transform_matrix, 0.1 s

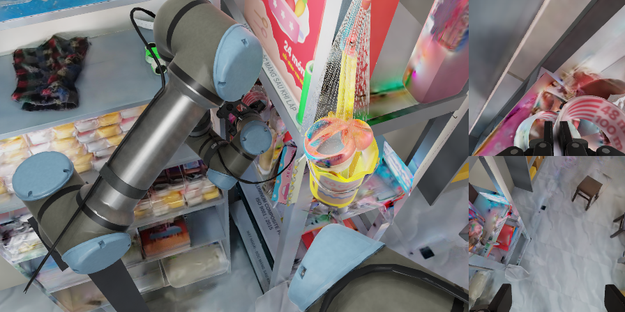R 371 -370 657, 46 0 -89, -1 -100 0, 88. L 571 349 166, 46 65 -60, 84 -10 53, 10. Camera -20 -288 1197, 37 43 -82, 75 -66 0
right matrix: 0.889 -0.009 0.458 0.371 -0.008 -1.000 -0.004 -0.370 0.458 0.000 -0.889 0.657; gripper: 0.088
left matrix: -0.286 0.842 0.457 0.571 0.751 -0.099 0.653 0.349 0.595 0.530 -0.604 0.166; gripper: 0.010

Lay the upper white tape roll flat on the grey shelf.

left matrix: -0.290 0.849 0.442 0.562 0.749 -0.086 0.657 0.348 0.596 0.521 -0.611 0.178; gripper: 0.000
